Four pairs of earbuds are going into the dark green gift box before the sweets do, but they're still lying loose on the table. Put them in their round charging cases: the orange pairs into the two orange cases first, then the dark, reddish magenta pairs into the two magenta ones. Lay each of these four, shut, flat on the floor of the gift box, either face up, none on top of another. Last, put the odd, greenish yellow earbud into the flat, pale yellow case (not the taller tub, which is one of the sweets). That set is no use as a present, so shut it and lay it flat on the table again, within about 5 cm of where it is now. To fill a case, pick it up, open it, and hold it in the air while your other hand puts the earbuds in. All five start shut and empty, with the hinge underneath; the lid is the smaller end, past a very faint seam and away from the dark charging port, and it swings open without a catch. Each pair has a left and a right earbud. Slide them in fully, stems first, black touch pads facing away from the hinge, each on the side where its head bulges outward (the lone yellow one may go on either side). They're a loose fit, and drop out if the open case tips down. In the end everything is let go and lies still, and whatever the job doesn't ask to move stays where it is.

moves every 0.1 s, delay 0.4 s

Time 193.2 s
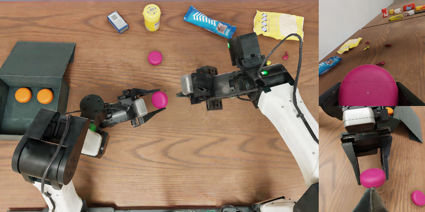C571 R508672318420559504486474596000 L502693323595502531529526408049

R507513504501505492500 L502495497501503499490
R506507503500504496500 L502495498501503499490
R503503503501502498500 L502495498501503499490
R502502502 L502495498502503499490
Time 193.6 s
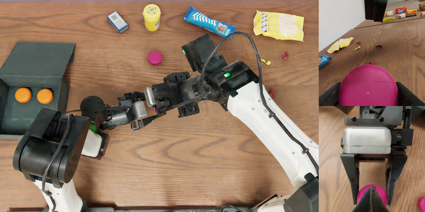C571 R497677315435576502475477594000 L502694321596502526525522406049

R502502502 L502494498502503499490
R502501502 L502495498502502499490
R502501502 L502494498502502499490
R501501502 L502495498502502499490
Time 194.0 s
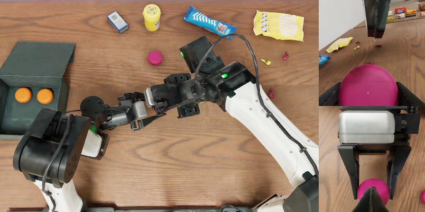C571 R498680316439579503476478595000 L502694320596502526525521406049

R501501501 L501495499
R501501501 L501495499
R502501502 L501495499
R501500502 L501495499
R501500502 L501495499
R501500502 L501495499
R501500502 L501495499
R501500502 L501495499
R501500502 L501496500
R501500502 L501496500
L501496501
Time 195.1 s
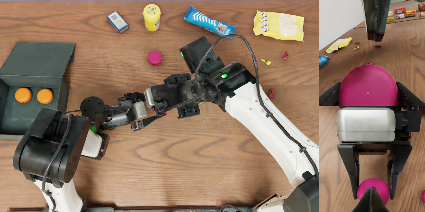C571 R499680315439579503476478595000 L502694320597502526525521405049

L501496501
L501496501
L501496501
L501496501
